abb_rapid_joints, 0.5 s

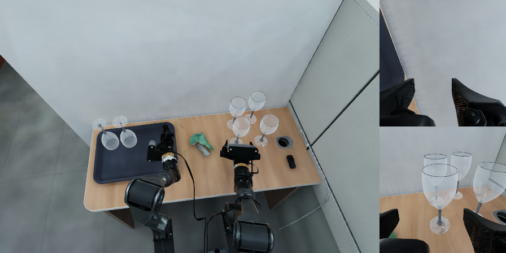R joints -16 58 -8 -2 -24 1, 278 -216 156, 92 -20 -34, -21 -98 1, 99. L joints -27 87 -20 -36 -59 -60, 366 106 178, 99 9 -12, 14 -24 96, 55. Camera -173 26 1047, 54 -4 -84, -11 -99 -3
T_ROB_R: MoveAbsJ [-16.1,58.0,-8.5,-1.7,-24.2,1.1], vmax, fine, tool0;
T_ROB_R: g_MoveTo 99.0;
T_ROB_L: MoveAbsJ [-27.3,87.2,-20.1,-35.6,-58.8,-59.8], vmax, fine, tool0;
T_ROB_L: g_MoveTo 54.9;

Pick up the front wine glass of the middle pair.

T_ROB_R: MoveAbsJ [-16.6,56.0,-10.6,2.6,-23.0,-1.6], vmax, fine, tool0;
T_ROB_L: MoveAbsJ [-43.6,82.2,-15.6,-39.4,-63.3,-100.2], vmax, fine, tool0;
T_ROB_L: g_MoveTo 55.8;
